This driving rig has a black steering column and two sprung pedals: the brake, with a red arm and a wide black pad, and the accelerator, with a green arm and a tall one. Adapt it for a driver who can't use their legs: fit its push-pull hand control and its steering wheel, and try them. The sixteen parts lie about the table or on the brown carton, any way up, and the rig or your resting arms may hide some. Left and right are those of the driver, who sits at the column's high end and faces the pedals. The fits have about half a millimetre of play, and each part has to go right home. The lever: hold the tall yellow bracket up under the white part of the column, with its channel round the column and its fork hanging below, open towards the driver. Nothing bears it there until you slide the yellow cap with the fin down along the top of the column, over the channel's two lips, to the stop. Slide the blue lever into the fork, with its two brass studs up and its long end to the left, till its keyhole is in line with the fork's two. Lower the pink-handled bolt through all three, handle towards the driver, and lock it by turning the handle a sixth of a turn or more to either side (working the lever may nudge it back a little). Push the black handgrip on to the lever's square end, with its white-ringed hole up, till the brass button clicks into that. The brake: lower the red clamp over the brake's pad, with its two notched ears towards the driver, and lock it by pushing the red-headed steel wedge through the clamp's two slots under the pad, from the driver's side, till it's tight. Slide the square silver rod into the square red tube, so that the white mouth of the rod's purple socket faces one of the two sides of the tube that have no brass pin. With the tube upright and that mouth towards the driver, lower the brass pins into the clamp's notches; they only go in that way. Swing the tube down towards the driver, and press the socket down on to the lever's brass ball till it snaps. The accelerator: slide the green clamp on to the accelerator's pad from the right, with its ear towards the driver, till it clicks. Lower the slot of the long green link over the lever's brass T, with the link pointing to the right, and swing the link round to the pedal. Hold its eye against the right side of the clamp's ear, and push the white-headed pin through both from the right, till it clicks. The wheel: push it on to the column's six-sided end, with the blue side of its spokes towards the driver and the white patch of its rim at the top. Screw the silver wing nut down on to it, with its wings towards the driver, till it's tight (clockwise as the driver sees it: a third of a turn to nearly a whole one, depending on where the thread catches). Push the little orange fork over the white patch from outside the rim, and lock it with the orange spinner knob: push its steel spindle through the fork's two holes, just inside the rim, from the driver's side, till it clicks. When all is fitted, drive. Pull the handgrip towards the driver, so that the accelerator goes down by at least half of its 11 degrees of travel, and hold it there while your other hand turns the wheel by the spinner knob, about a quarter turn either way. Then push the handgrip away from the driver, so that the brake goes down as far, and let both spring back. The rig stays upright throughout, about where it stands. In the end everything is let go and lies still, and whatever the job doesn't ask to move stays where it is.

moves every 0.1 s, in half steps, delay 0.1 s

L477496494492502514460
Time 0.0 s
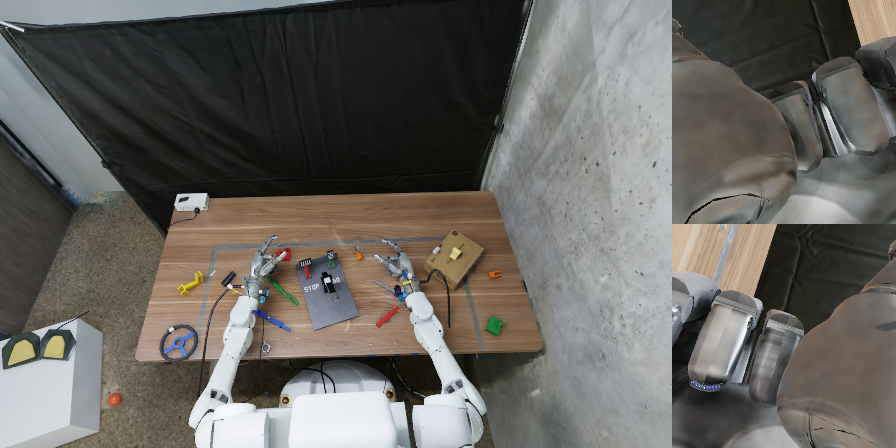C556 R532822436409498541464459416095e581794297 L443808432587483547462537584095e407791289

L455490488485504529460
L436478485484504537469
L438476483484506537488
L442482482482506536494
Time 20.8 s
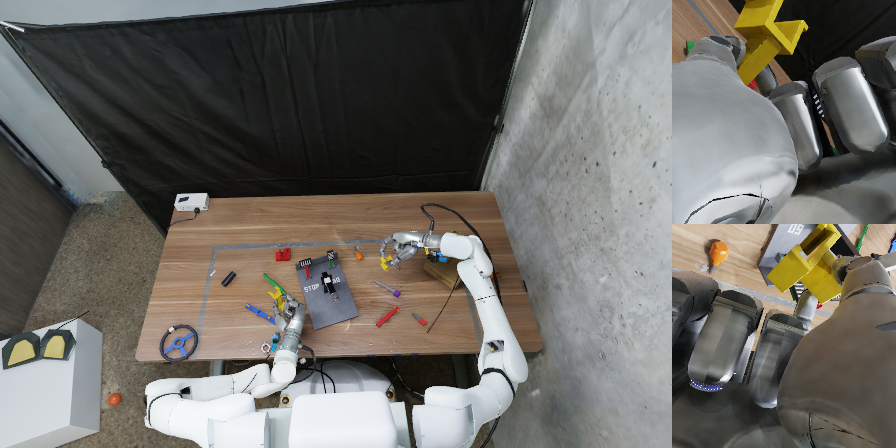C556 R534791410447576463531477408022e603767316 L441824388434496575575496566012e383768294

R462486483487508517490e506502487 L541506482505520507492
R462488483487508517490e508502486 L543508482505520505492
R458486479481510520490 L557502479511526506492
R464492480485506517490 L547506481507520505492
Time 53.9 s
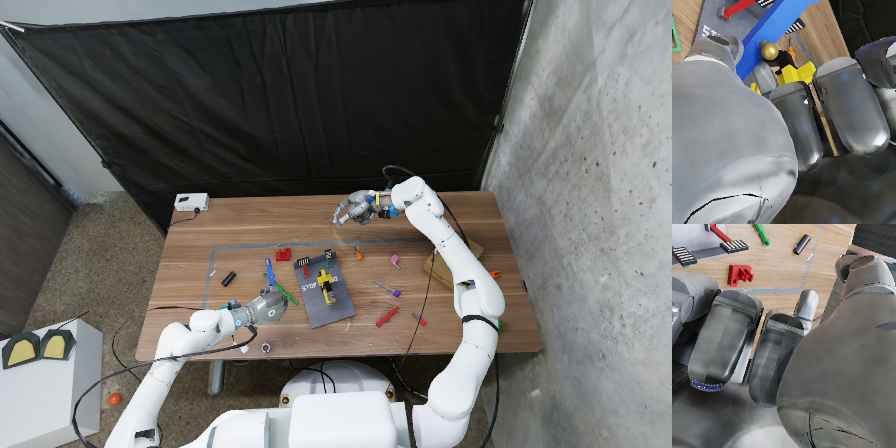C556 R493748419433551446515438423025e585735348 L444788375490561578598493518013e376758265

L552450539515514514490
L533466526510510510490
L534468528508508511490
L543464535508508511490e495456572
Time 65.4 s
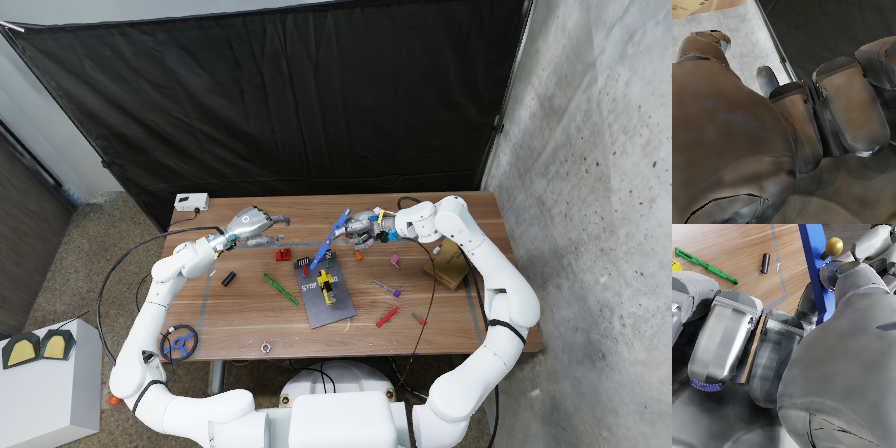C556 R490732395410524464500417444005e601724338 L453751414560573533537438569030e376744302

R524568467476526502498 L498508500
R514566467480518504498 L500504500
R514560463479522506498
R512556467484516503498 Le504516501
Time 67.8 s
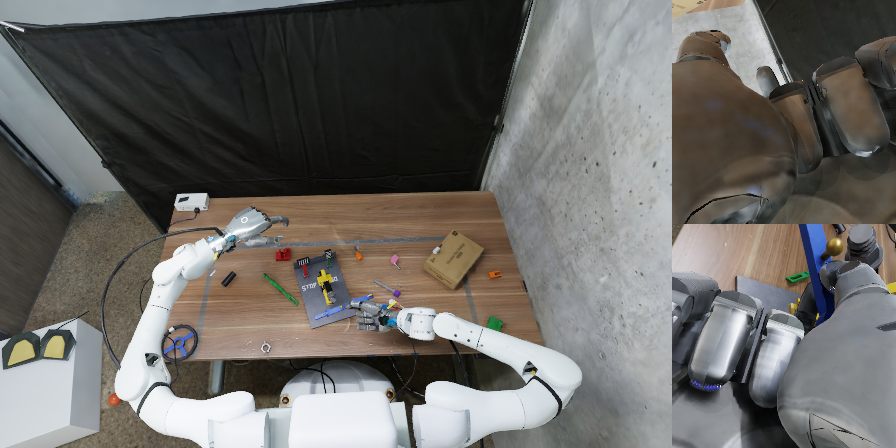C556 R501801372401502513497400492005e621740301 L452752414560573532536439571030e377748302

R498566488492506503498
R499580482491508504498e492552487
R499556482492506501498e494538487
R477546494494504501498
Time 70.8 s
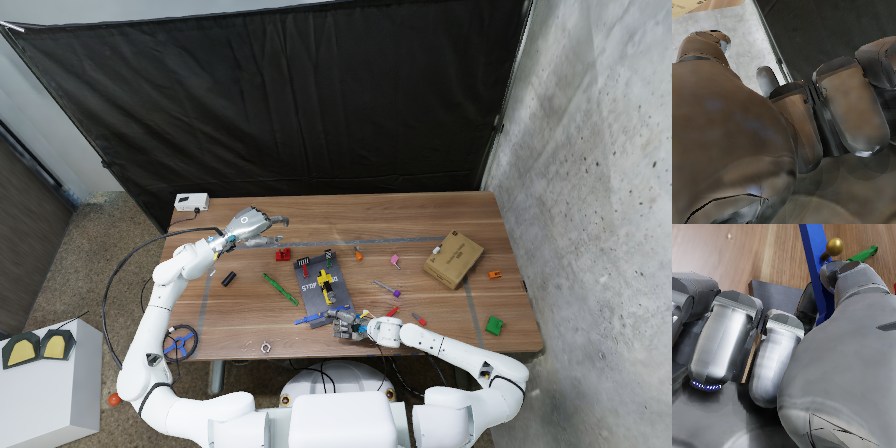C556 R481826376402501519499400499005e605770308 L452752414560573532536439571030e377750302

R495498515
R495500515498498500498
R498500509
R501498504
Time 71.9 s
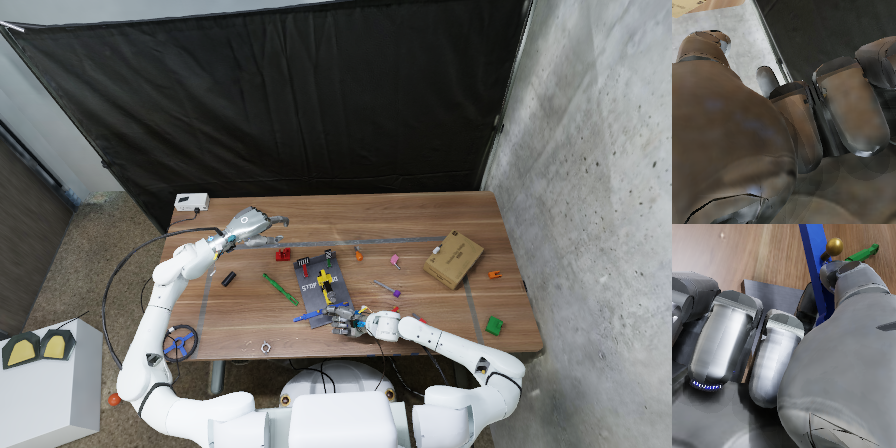C556 R480826378402502518499400501005e603771311 L452752414560573532536439571030e377750302

R498500509
R498500509
R497500507
R497500507
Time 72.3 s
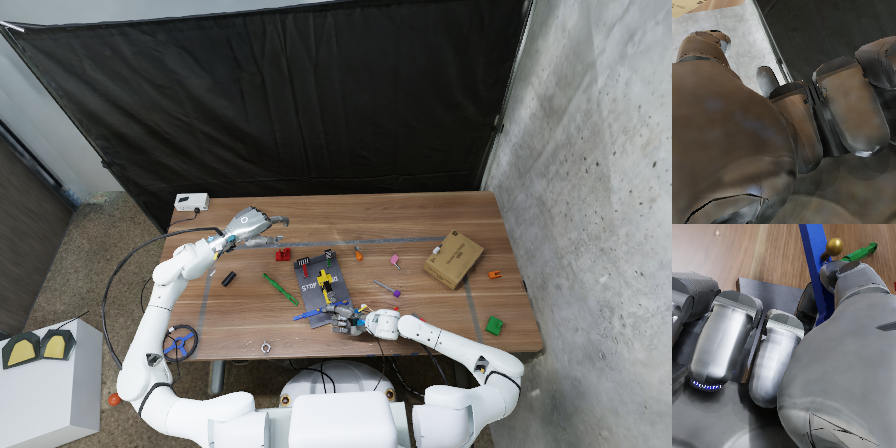C556 R480826379402502518498400501005e603771312 L452752414560573532536439571030e377750302

R496498509
R494500513
R495500515
R495500515
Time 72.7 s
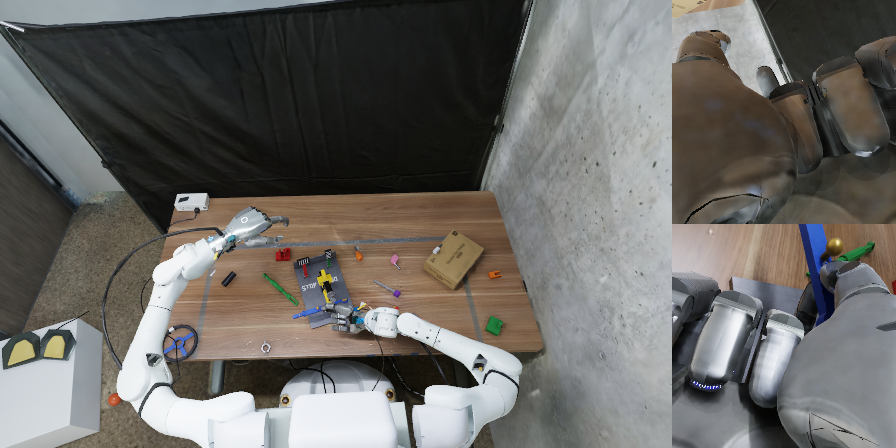C556 R480826381402502518498400501005e602771313 L452752414560573532536439571030e377750302

R495498515
R494500513
R494500513
R495500515e495494517
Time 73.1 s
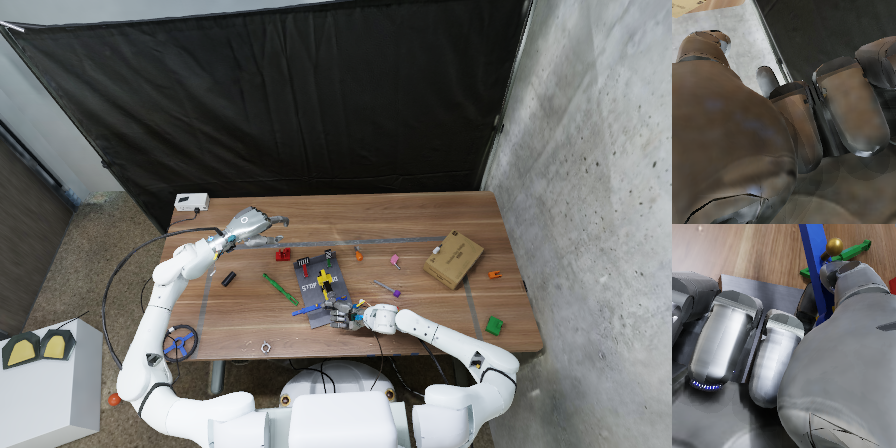C556 R479826384402502518498400501005e600771315 L452752414560573532536439571030e377750302

R496498511e497492515
R498498509
R499500504
hold
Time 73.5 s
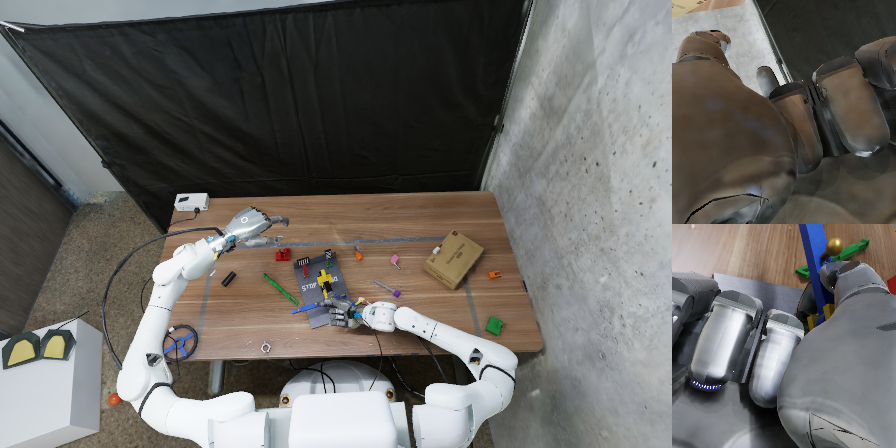C556 R478826385402502518498400502005e600771316 L452752414560573532536439571030e377750302

hold
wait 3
R500500500500500500528
R500500500500500500528
R500500500500500500518
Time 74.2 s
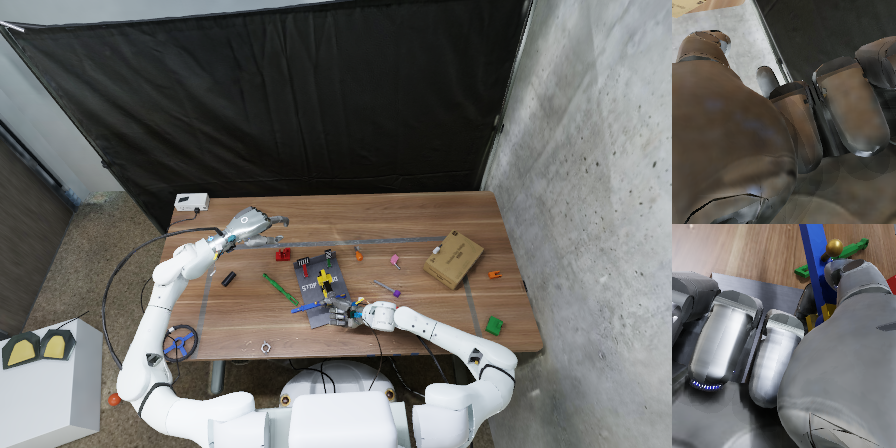C556 R478826386402502518498400502018e600771316 L452752414560573532536439571030e377750302

hold
R508500486
R512500477
R512502479
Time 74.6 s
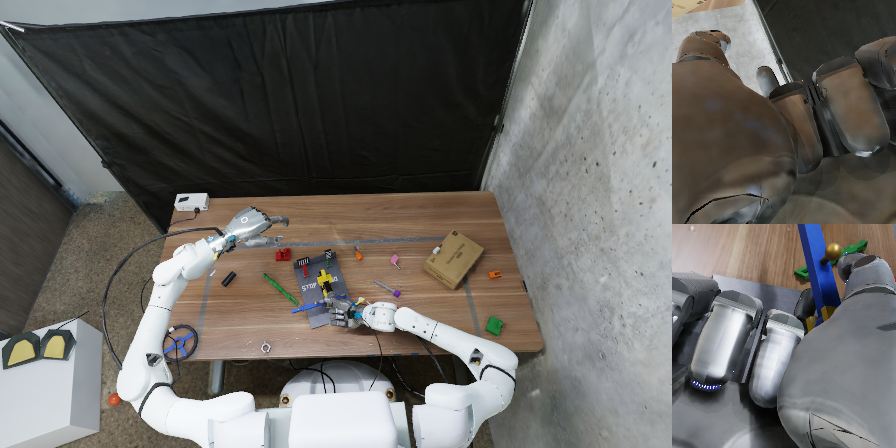C556 R478826384402502518499400501027e600770316 L452752414560573532536439571030e377750302

R511502484
R512502486
R511502484
R509502484
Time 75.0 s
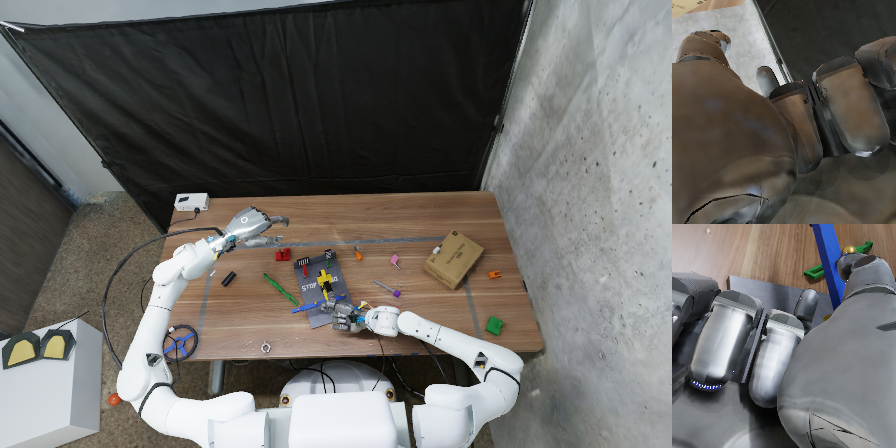C556 R480826381402502518499400502027e603769314 L452752414560573532536439571030e377750302

R509502484
R512502486
R510502488
R507502493
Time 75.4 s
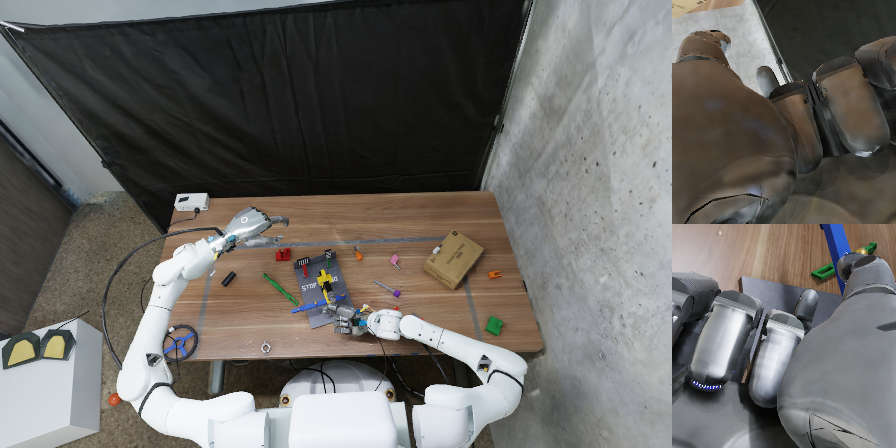C556 R482826379402502518499400502027e604769312 L452752414560573532536439571030e377750302

R504502497
hold
hold
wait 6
R526502495515496495519
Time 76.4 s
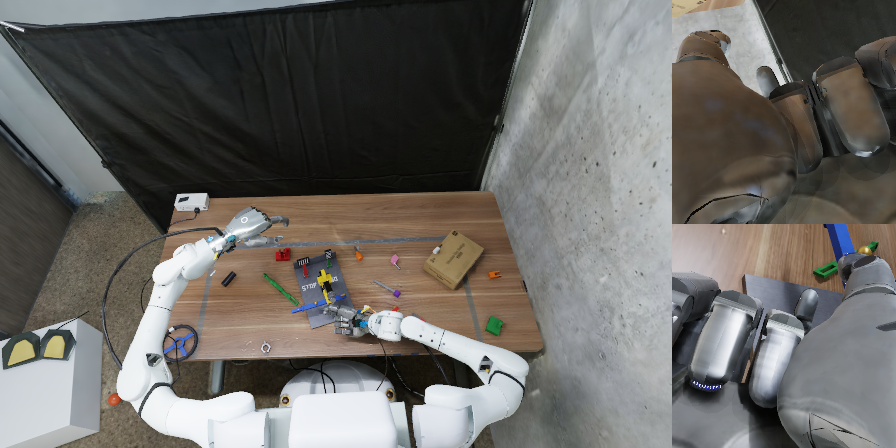C556 R482826378402502518498400502027e606768310 L452752414560573532536439571030e377750302

R552504493531494492519
R567508490537494491511
R564508484535492492500
R564510482535492492500
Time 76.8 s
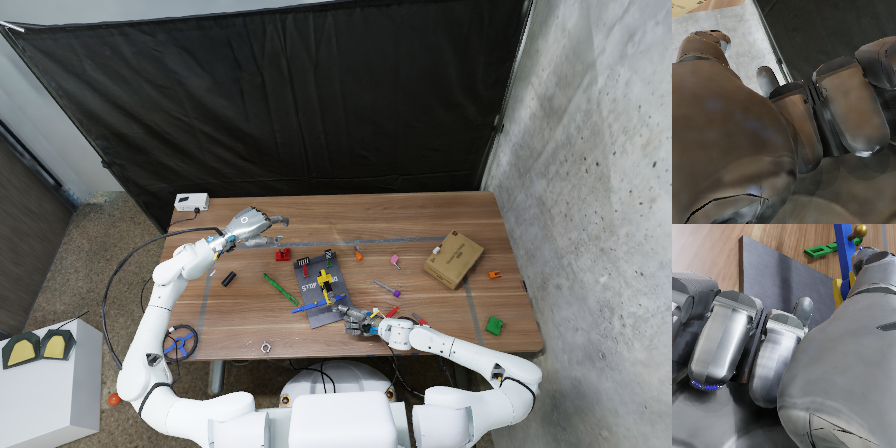C556 R492826378401503514494403479045e611763304 L452752414560573532536439571030e377750302

R564512482535494492500
R564514482533494490500
R564514482533492490500
R561512489533490490500
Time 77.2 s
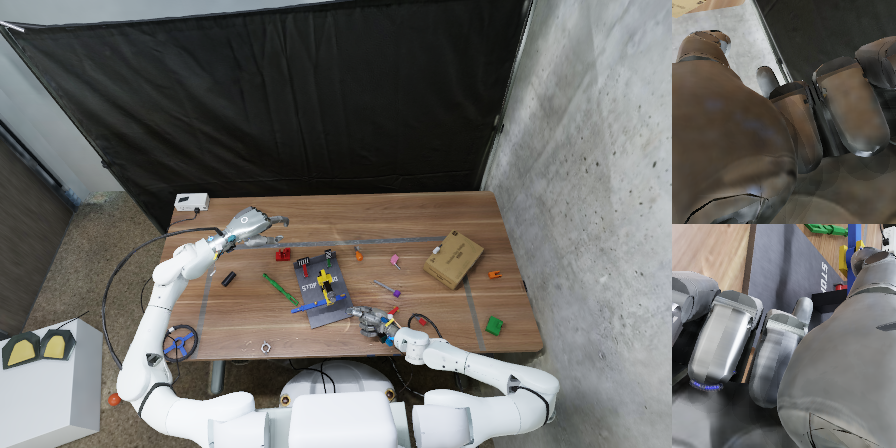C556 R504826376401506510490413453045e617757297 L452752414560573532536439571030e377750302

R562516493532490488500
R558516497532488486500
R555514500532488484500
R553512502532488484500e505498481
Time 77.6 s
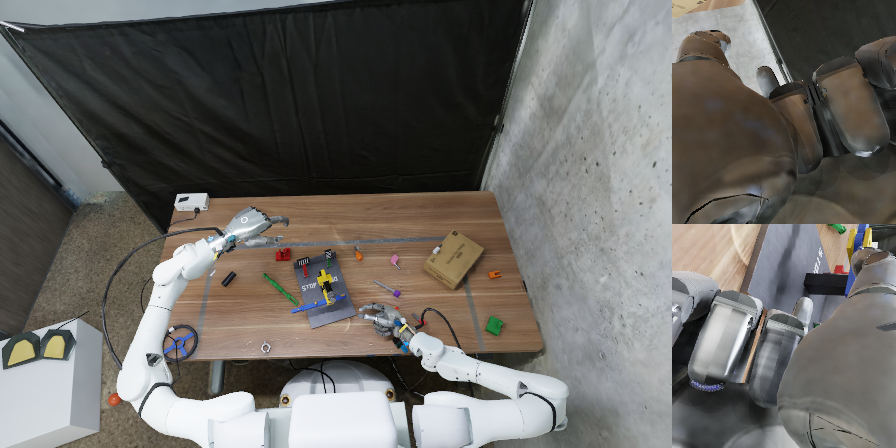C556 R515827375401513503488428431045e619754292 L452752414560573532536439571030e377750302

R553512502532488486500e503502481
R556512504532488486500
R556512504532488484500
R550508509531488482500
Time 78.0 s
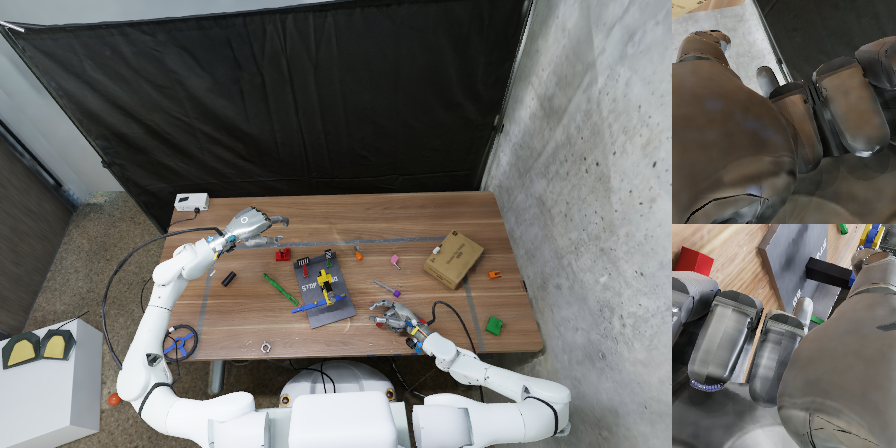C556 R525828375403523498490448415045e620753290 L452752414560573532536439571030e377750302

R547508512531486482500
R540506517531484480500
R535506522529486478500
R529500527529486478500
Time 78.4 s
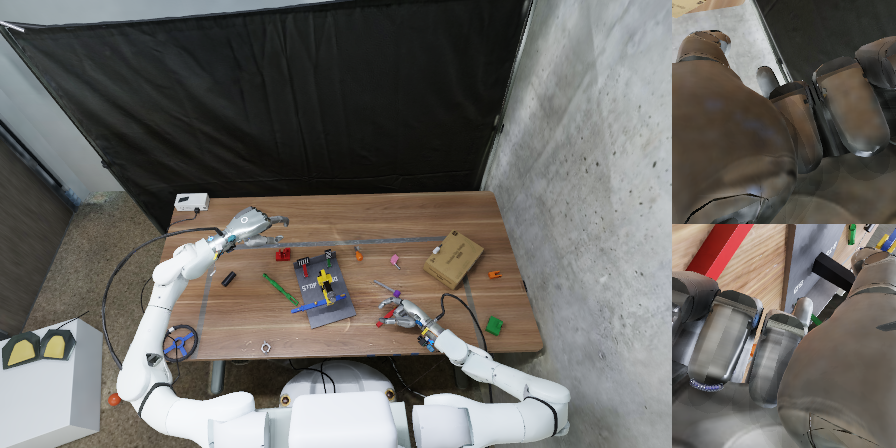C556 R533830377408537493495469405045e619754290 L452752414560573532536439571030e377750302

R527500528531486478500e494514501
R528500529531486478500e494516501
R529500525529486478500
R519500517516492487500
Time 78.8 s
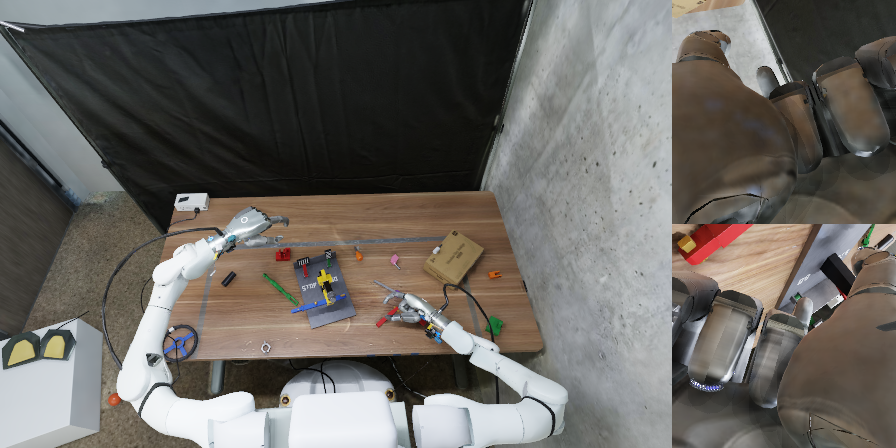C556 R538831380416553492503489401045e619756291 L452752414560573532536439571030e377750302

R516496519514494489500
R513498516518490487500
R516496519518492487500
R509494517511496494500
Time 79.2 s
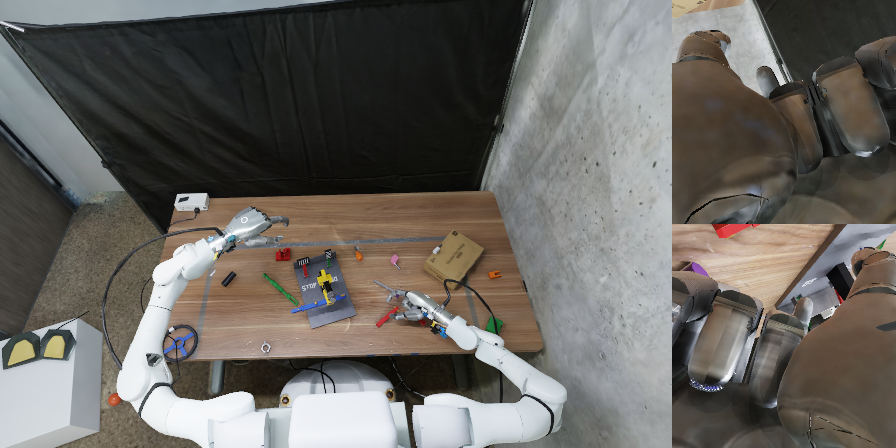C556 R542831383422563493509500400045e618756292 L452752414560573532536439571030e377750302

R506496513509496492500e497510494
R508498513510494490500e497510494
R515498514512496488500
R514500512514496487500
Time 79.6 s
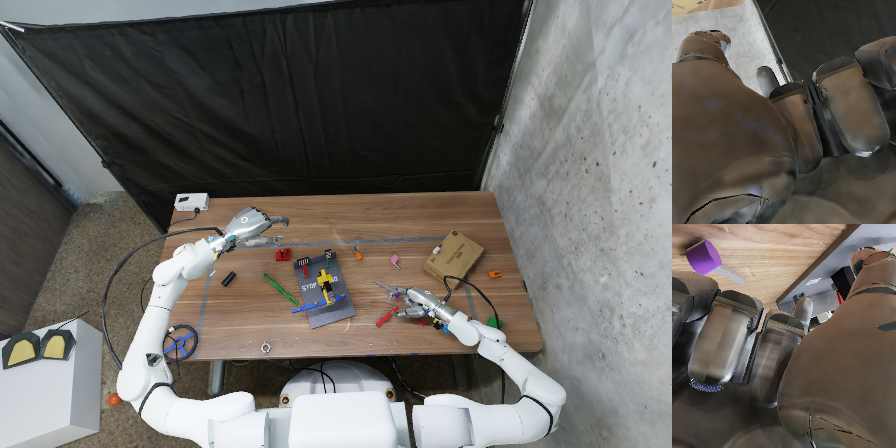C556 R543831385427568495513507401045e618757292 L452752414560573532536439571030e377750302

R508498509509496492500
R503498506
R501496506
hold
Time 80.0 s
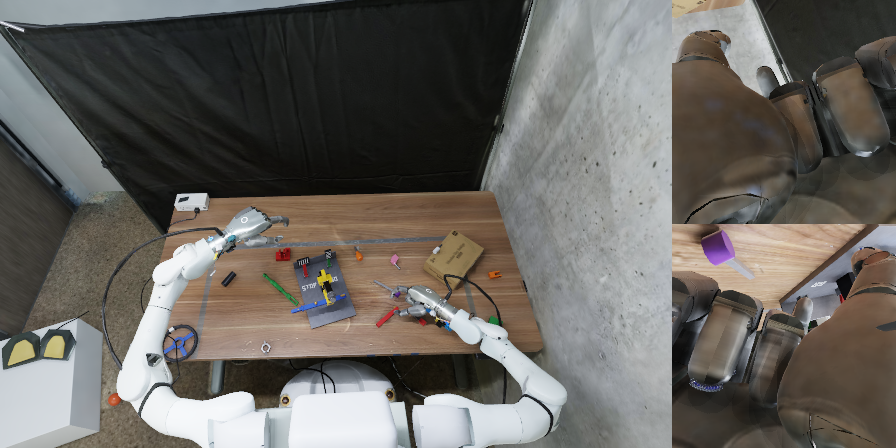C556 R545831386431572496516510402045e618757293 L452752414560573532536439571030e377750302

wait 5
R510502508510496488500
R519504517520490476500
R525498524523488469500
R527496526523488469500
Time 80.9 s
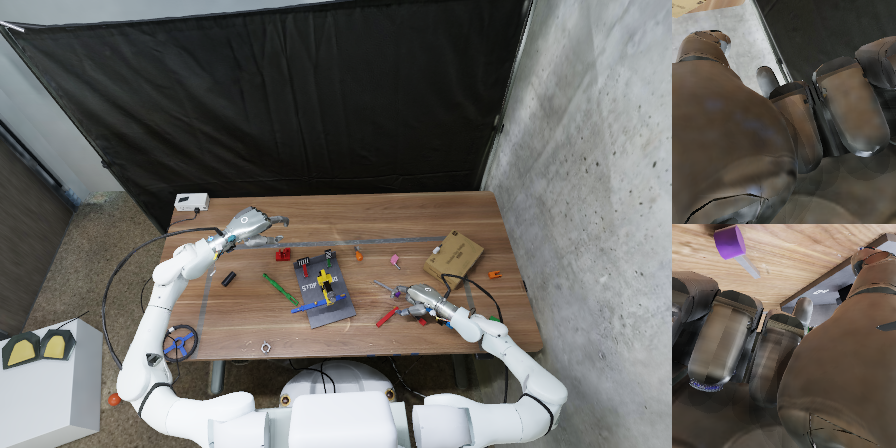C556 R547832387439579499523516404045e618756293 L452752414560573532536439571030e377750302

R527496524525488471500
R525496524525488471500e501496496
R521496525523488469500e501498494
R515496528523490469500
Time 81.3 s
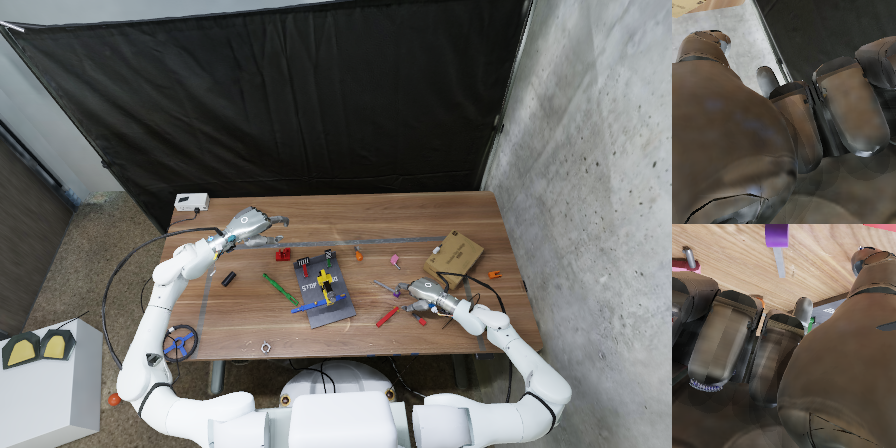C556 R552833392458590509536526410045e619753294 L452752414560573532536439571030e377750302

R507498529523492469500
R503498530521492468500
R500498531521492468500
R500496533521492468500e497512494
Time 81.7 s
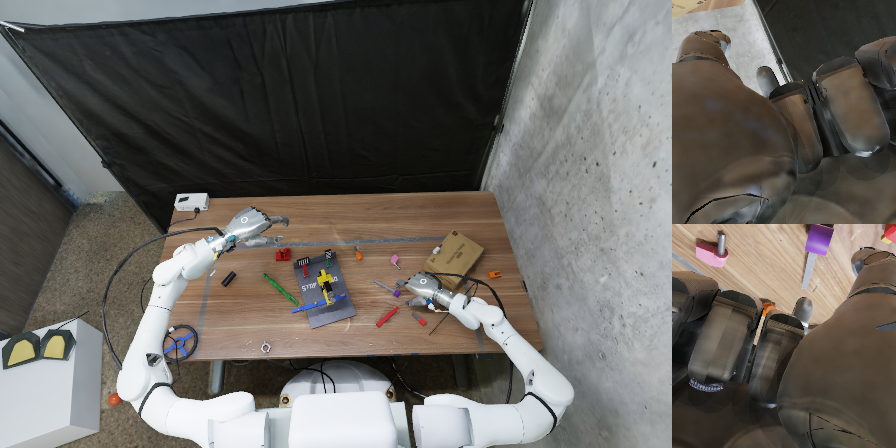C556 R555834397478595521548529417045e619752294 L452752414560573532536439571030e377750302

R500496533520494466500e495520493
R498496533521494468500
R496498531521492470500
R494498532521494468500
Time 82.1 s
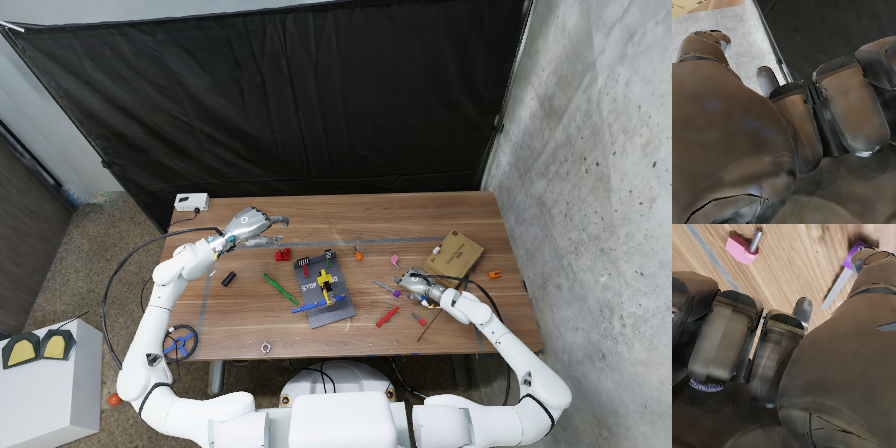C556 R556834404501594534559527424045e618755294 L452752414560573532536439571030e377750302

R490498534521496468500
R484498535521496468500e483540505
R483500538521496468500e477548506
R479498538521498470500
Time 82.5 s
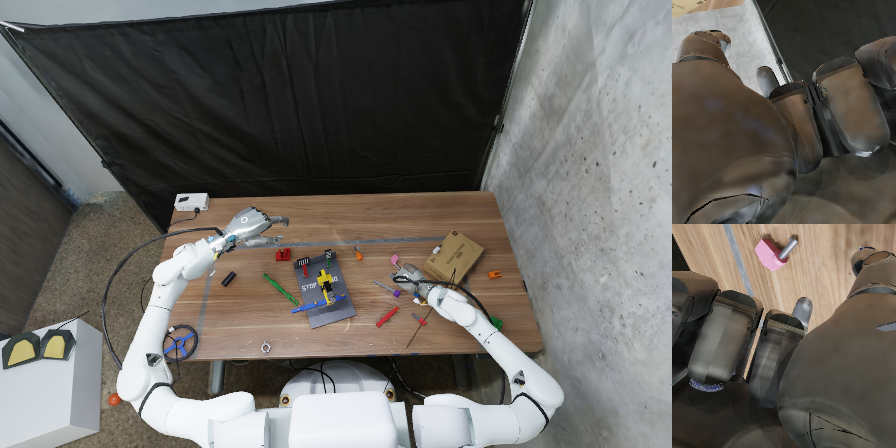C556 R555835411523585547567521429045e616760296 L452752414560573532536439571030e377750302

R479498540523500469500
R477498539521498470500
R481500520511498484500
R485500519511498484500
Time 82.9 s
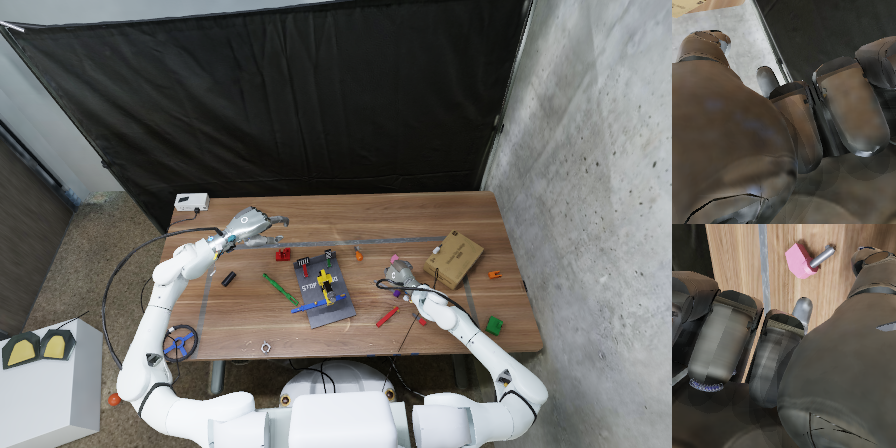C556 R553835419539571558572516432045e611768298 L452752414560573532536439571030e377750302

R493500526514500479500
R484504521511500482500
R490502512506500491500
R494500511506500491500
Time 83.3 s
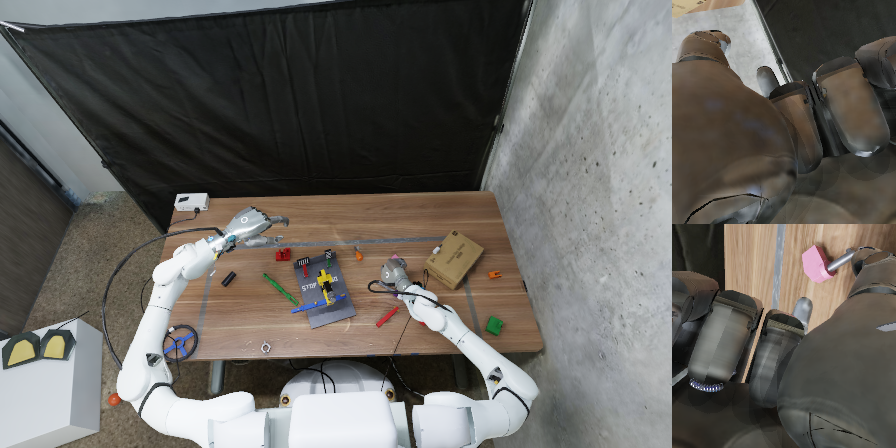C556 R551835423547561564573513433045e607772301 L452752414560573532536439571030e377750302

R497500515508500488500
R492502514506500489500
R492502514506500489500
R494502513508498488500
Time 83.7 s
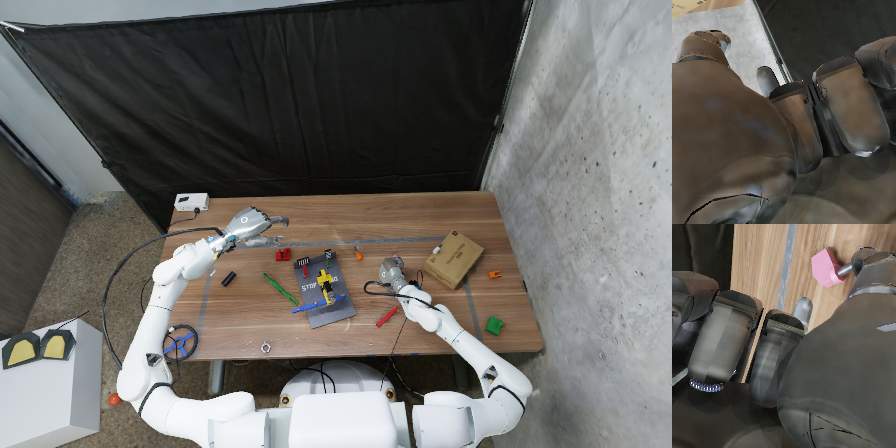C556 R551835426552554566574510434045e605774303 L452752414560573532536439571030e377750302

R494504509506498491500
R497504505
hold
hold
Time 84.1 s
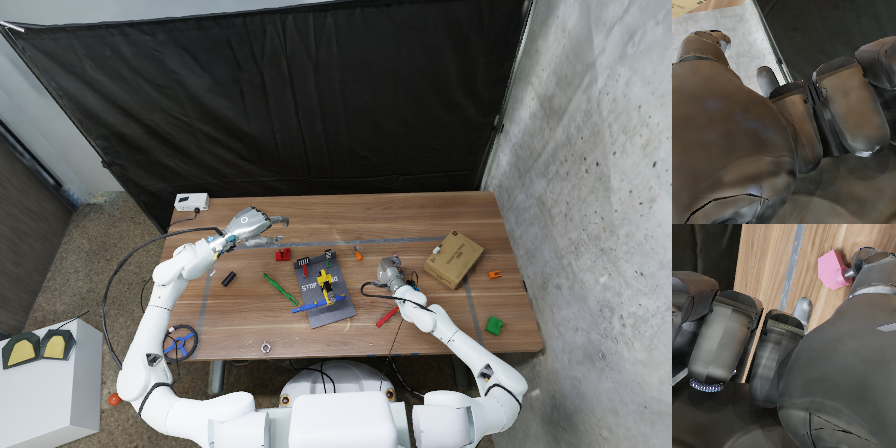C556 R550835427554549568575508434045e603775304 L452752414560573532536439571030e377750302

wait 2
R505500503487498506500
R509502506476496513500
R519490517475498517500
R522488518477500520500
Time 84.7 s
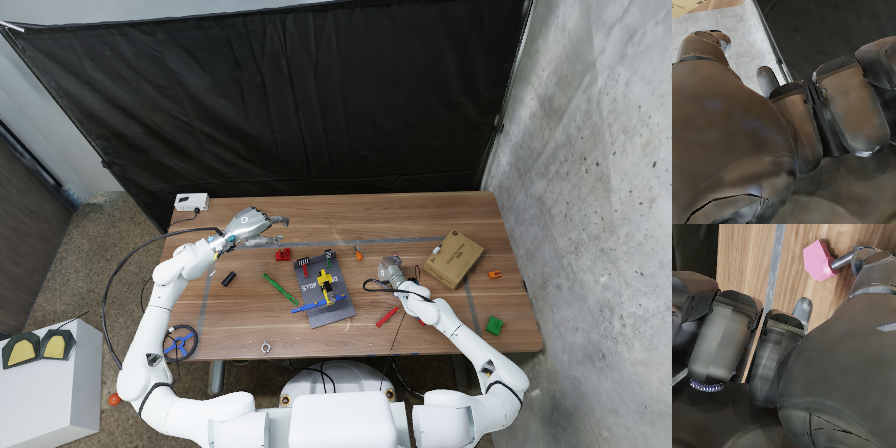C556 R550837427549560563576505435045e604773306 L452752414560573532536439571030e377750302

R519492517480498522500
R521494516480498524500
R519494513488500514500
R516492509
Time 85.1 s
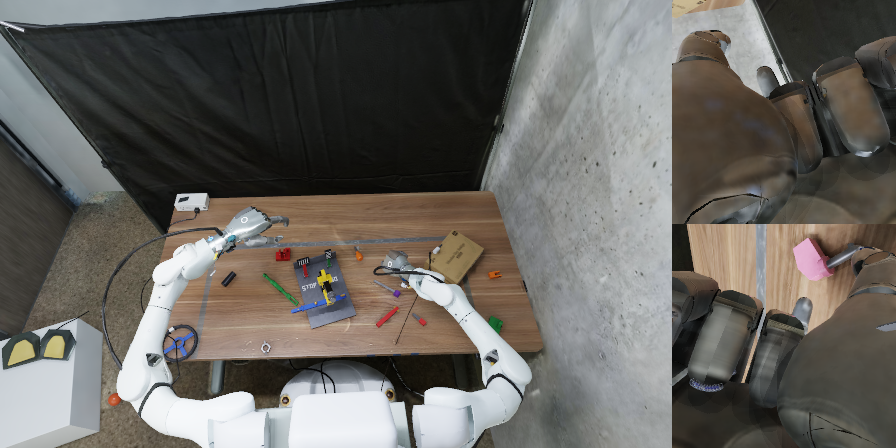C556 R552837429538576553576507435045e605769311 L452752414560573532536439571030e377750302

hold
hold
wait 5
R494510523500502502496
R488518547503504504500
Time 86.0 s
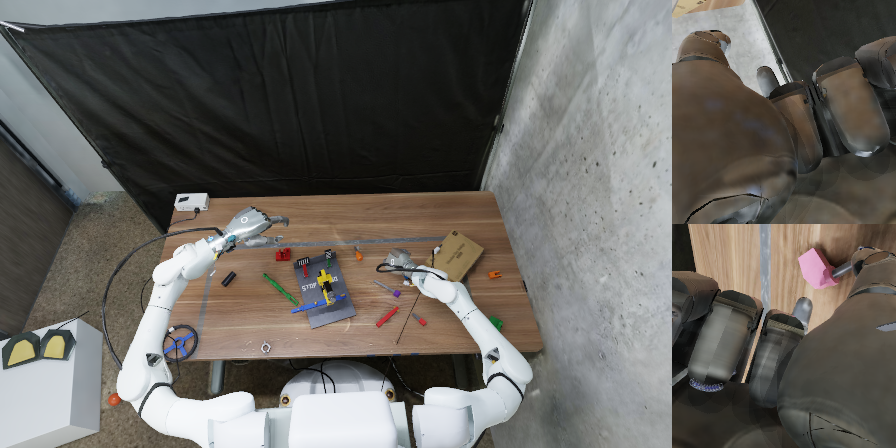C556 R553836430537576553575508435045e604768312 L452752414560573532536439571030e377750302

R486520557503504506500
R489516551503504506500
R493512542
R497516527
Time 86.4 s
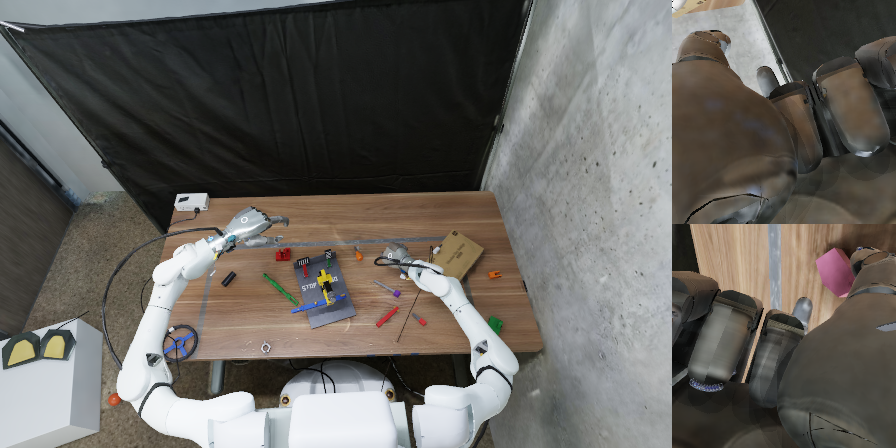C556 R551840439536577553574511433044e598771318 L452752414560573532536439571030e377750302

R499518516
R502520510
R499516508
R499510508
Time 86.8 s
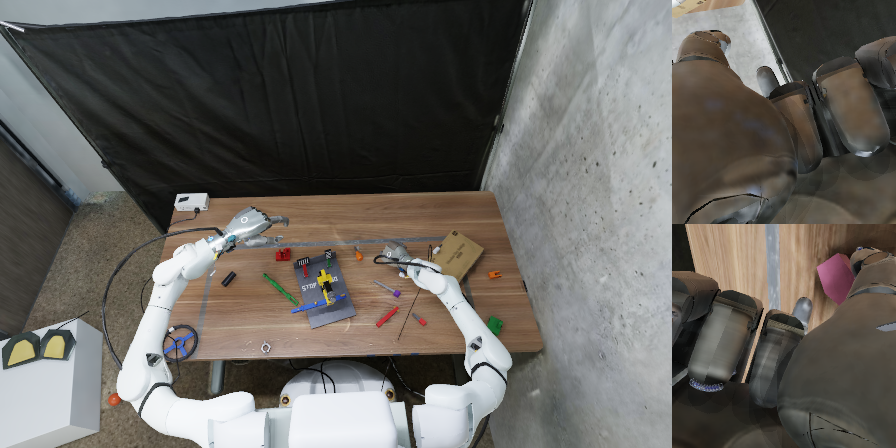C556 R551844442536577553573512433044e596772320 L452752414560573532536439571030e377750302

R499510506
R499512506
R499514506
R499512506
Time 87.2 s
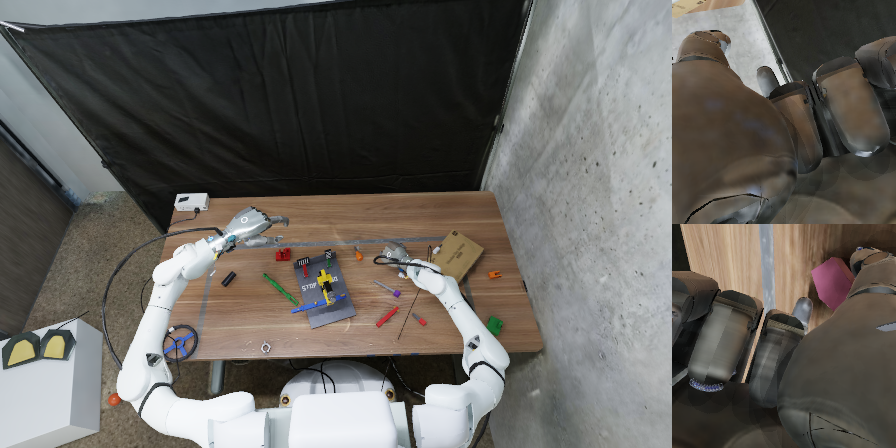C556 R551846443536577553573512433044e594772321 L452752414560573532536439571030e377750302

R501506504
R500504502
hold
hold
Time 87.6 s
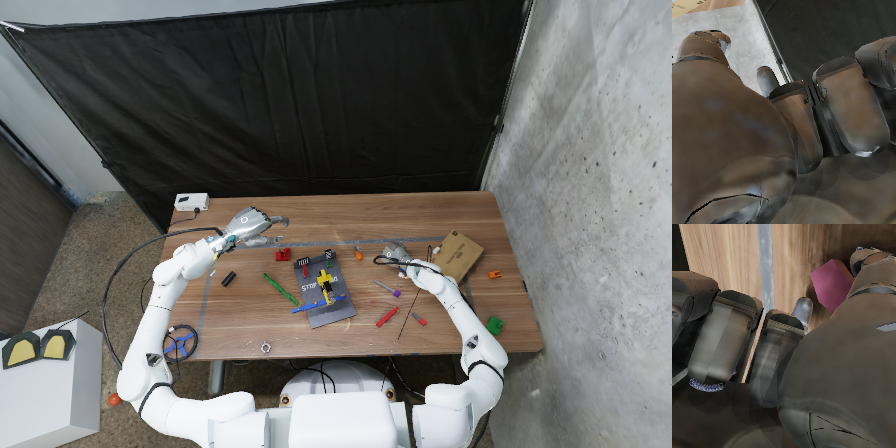C556 R551847443536577553573512433044e594772321 L452752414560573532536439571030e377750302

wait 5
R500502498500500500460
R500502498500500500460
R498500500500500500483
R498500500500500500483
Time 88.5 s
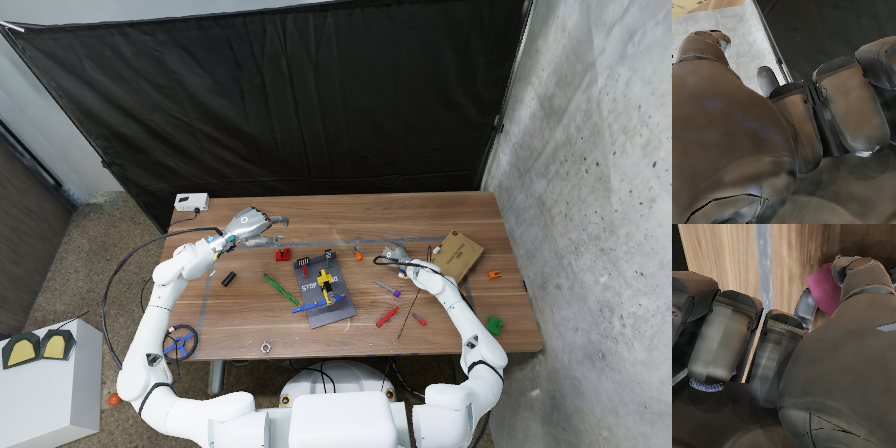C556 R551847443536577553573512433020e594772321 L452752414560573532536439571030e377749302

R498500500500500500483
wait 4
R500470500 L526498495492492512500
R498440500 L552494493484486523500
R484422503506494489490 L570486483482486526500
R470422503511488480490 L568482485484486525500
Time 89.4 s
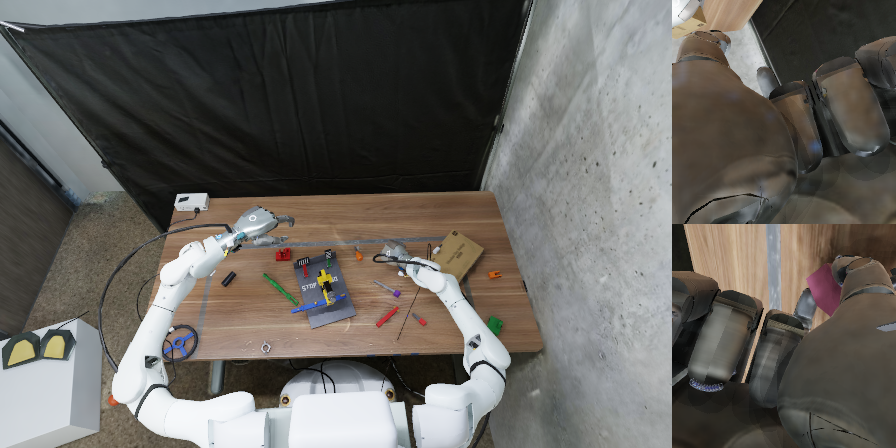C556 R551841443538576553574510433020e595771321 L457753414550581530536449578030e376747301

R464444501509488484490 L550484487491492518500
R461448499511486480490 L557482488491492518500
R459446497511484472490 L562488493484484523500e527504560
R463458499509488482490 L553484488490492514500e523504549
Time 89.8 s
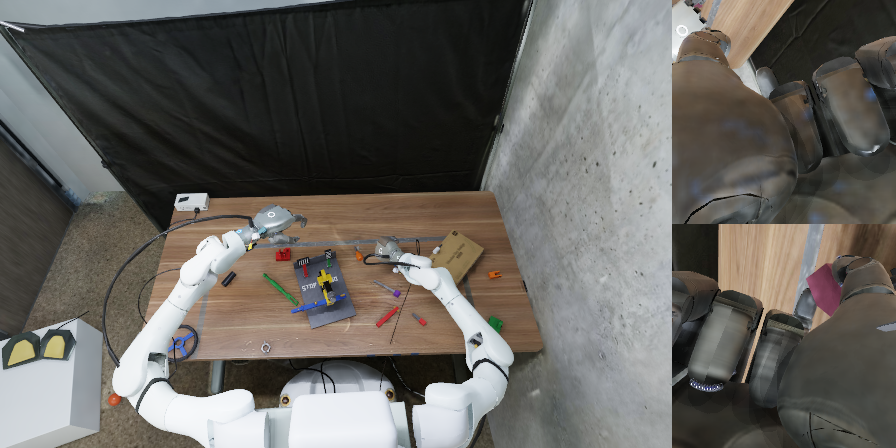C556 R545831442544566561580502440020e596769323 L466753413534591525534464587030e377744306

R462456501511488484490 L555476488492494514500
R459450499514486475490 L552488495486486521500
R461456499511488484490 L555482490490494514500
R457452500513488483490 L557478490493494516500
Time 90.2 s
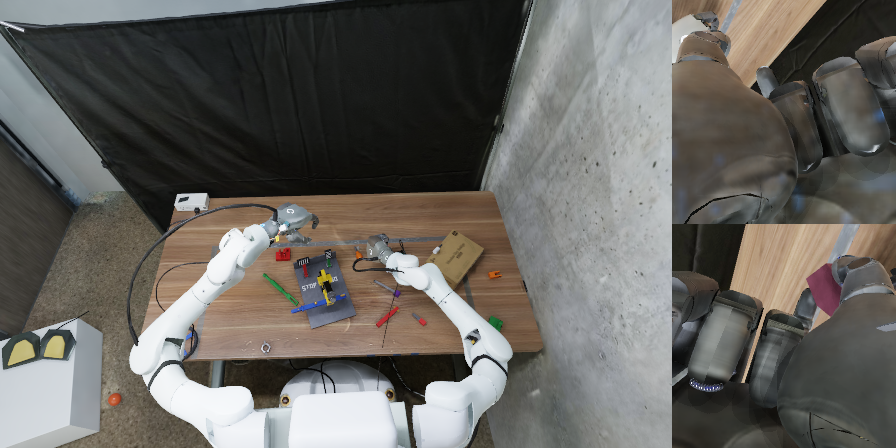C556 R538823442547555569584494447020e595767325 L476751411521596518530476592030e384744318

R461448499516486477490 L554486496486486523500
R459456497511488484490 L557484490491494516500
R458454495514488485490 L532484496
R458448495519488480490 L504494501e494472501
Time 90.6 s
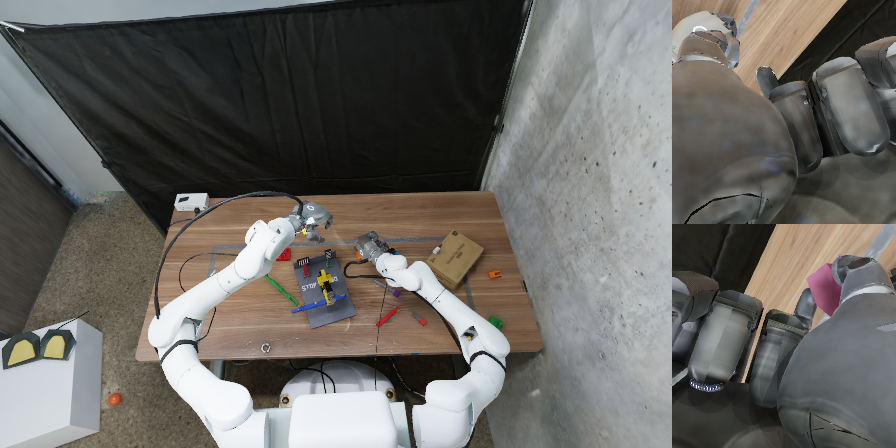C556 R531815442548542577587487452020e594766327 L485749410509599512527486595030e392739330

R458456493516488485490 Le489472496
R456458492516488485490 L496498501
R455450490521488482490
R455458490518488487490
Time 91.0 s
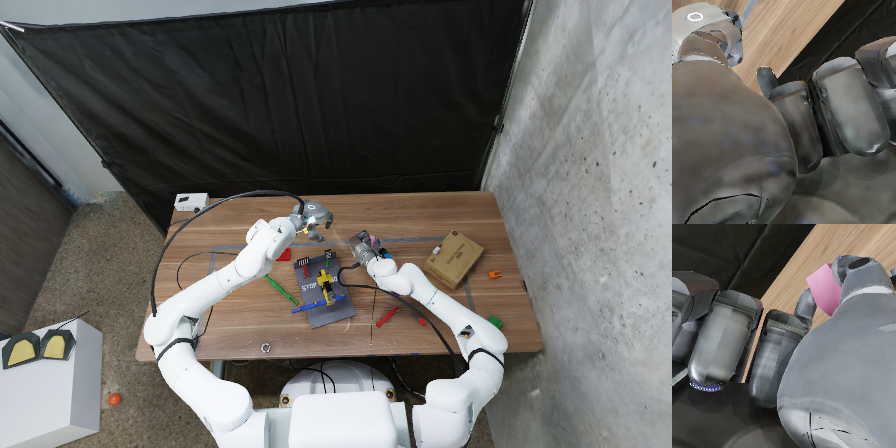C556 R524806441547526584588481457020e593765329 L485749410509599512527486595030e391735330

R455458486516488489490
R457450486520490486490 Le493480497
R452448484520490488490 Le491478498
R454450480519488490490
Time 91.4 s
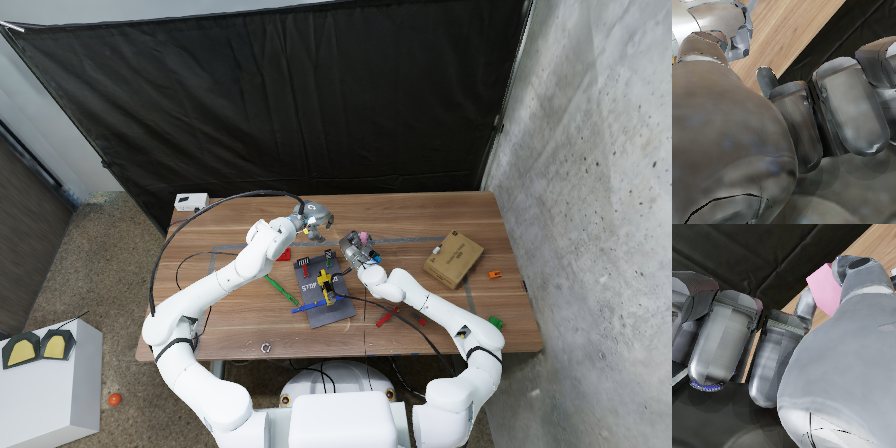C556 R516797439543510590589478460020e591765330 L485749410509599512527486595030e391734330

R455448478521488490490
R455446476523490490490
R454450472523490490490
R449450467523488492490
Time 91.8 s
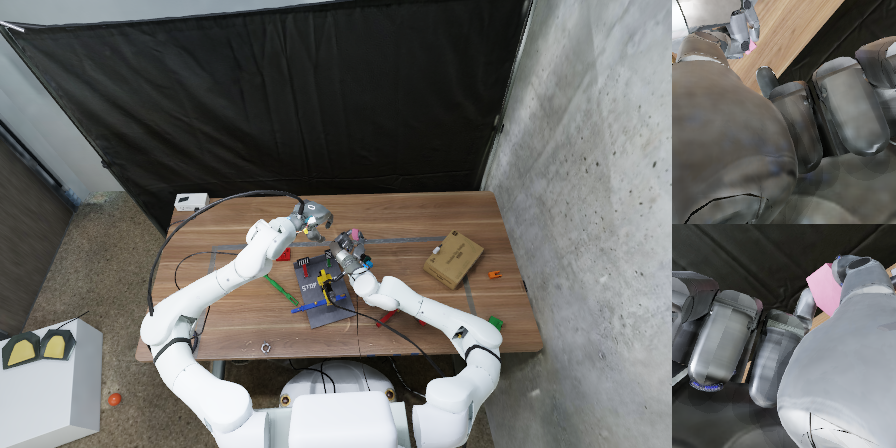C556 R508787435537493593590478463020e590765331 L485749410509599512527486595030e391733330

R453450466521488492490 Le495484497
R454454462521490494490 Le495482497
R454452458524490496490
R451458456524488496490
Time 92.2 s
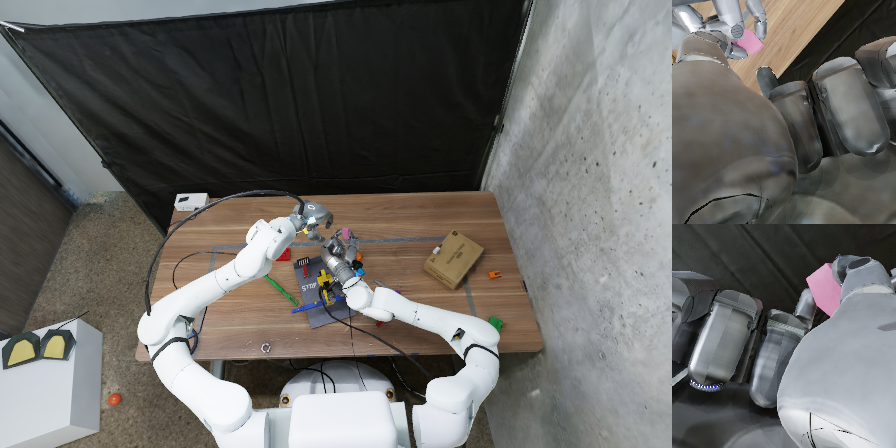C556 R499776428530476592591479465020e589766332 L485749410509599512527486595030e390731329

R456460451522488498490
R460462446522488500490
R464466448520490500490
R477484464512494500490
